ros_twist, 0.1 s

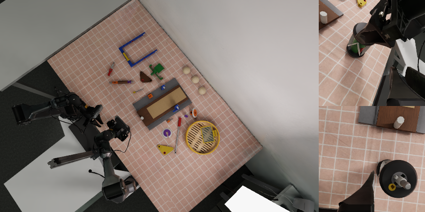R 192 1 143, 36 3 -93, 8 -100 0, 86. L 111 95 181, 3 -79 -61, -82 -37 43, 17. Camera 341 -178 1400, 9 11 -99, 78 -63 0

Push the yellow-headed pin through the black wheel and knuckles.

right_twist: {linear: {x: 0.052, y: -0.036, z: 0.030}, angular: {x: 0.09, y: -0.05, z: -0.16}}
right_gripper: {position: 0.086}
left_twist: {linear: {x: 0.129, y: 0.018, z: -0.009}, angular: {x: 0.23, y: 0.01, z: 0.35}}
left_gripper: {position: 0.017}
